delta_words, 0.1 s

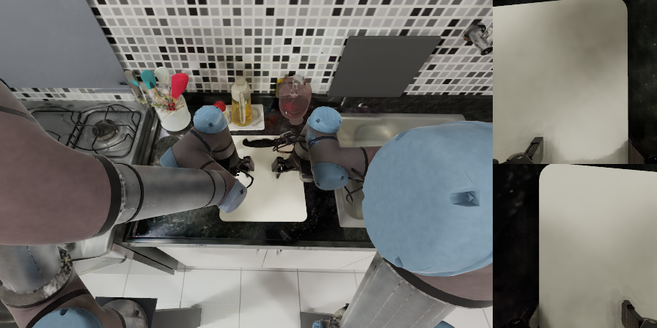R 142 788 388, -15 99 -1, -99 -15 2, 87. L -51 787 393, 15 99 -1, -99 15 2, 88. Camera 806, -1 87 49, 100 1 0

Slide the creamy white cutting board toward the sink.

R right 20 up 2 away 1 tipaway 0 open 1 L right 25 up 1 away 1 tipaway 0
